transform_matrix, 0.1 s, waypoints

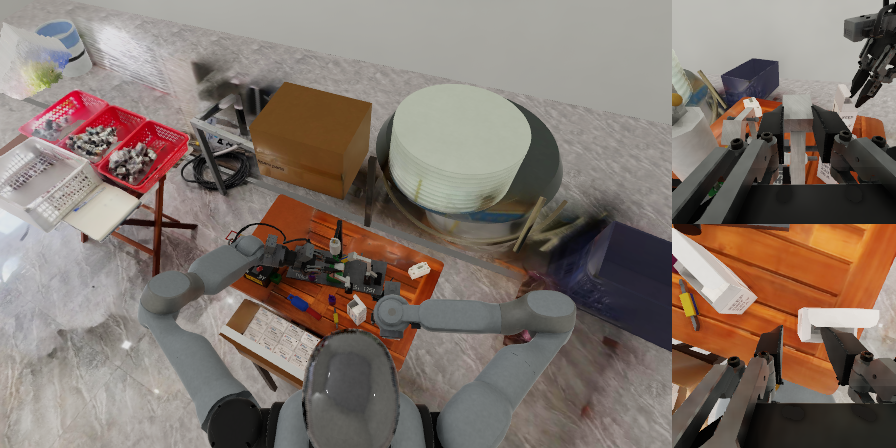R 368 -111 115, 30 -2 -95, -10 -100 -1, 35. L 510 36 206, -8 -97 -22, -100 9 -3, 24. Camera -110 4 1338, 57 3 -82, 3 -100 -2
right matrix: 0.950 -0.098 0.298 0.368 -0.096 -0.995 -0.021 -0.111 0.298 -0.009 -0.954 0.115; gripper: 0.035
left matrix: -0.046 -0.996 -0.082 0.510 -0.213 0.090 -0.973 0.036 0.976 -0.027 -0.216 0.206; gripper: 0.024

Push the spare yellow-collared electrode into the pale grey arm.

right matrix: 0.948 -0.110 0.298 0.361 -0.107 -0.994 -0.027 -0.079 0.299 -0.007 -0.954 0.114; gripper: 0.036
left matrix: -0.041 -0.995 -0.088 0.510 -0.222 0.095 -0.970 0.036 0.974 -0.020 -0.224 0.206; gripper: 0.000
